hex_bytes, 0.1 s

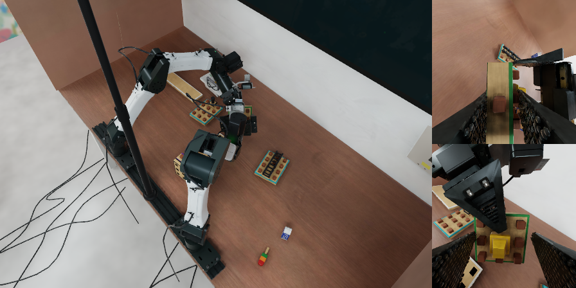R 100 921 801, 20 33 92, 97 -19 -15, 90. L 100 921 841, 51 59 -62, -25 -59 -77, 43. Camera 1070, 0 81 59, 100 0 0

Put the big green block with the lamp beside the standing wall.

83C80B79B80380381B0127D085C81B8507AB8D6FFF
